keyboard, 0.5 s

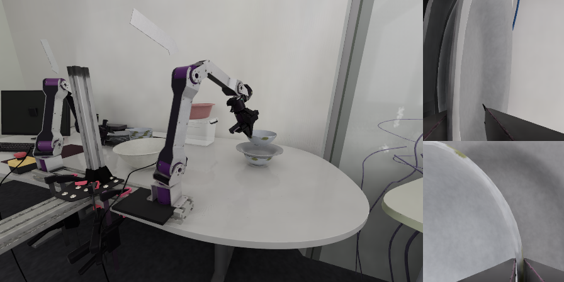R 179 191 782, 41 88 23, -77 47 -44, 5. L -673 268 1141, 10 37 92, 4 -93 37, 17. Camera 348, 0 27 96, 100 0 0

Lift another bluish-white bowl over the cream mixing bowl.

R> a18 r7 w6 q8 x5 L> a3 r4 s28
